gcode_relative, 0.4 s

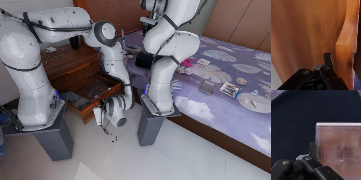R 472 -371 538, -10 11 -99, 80 59 -2, 68. L 202 36 148, 87 35 -36, 33 13 93, 33. Camera -524 7 895, 73 -24 -64, -22 -97 12

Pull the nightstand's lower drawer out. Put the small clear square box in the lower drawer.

T1 G91 G1 X12.6 Y44.6 Z-0.3 A0.9 B0.4 C1.1 S28.5
T2 G91 G1 X-10.3 Y-2.2 Z2.1 A0.0 B0.0 C-2.6 S48.2
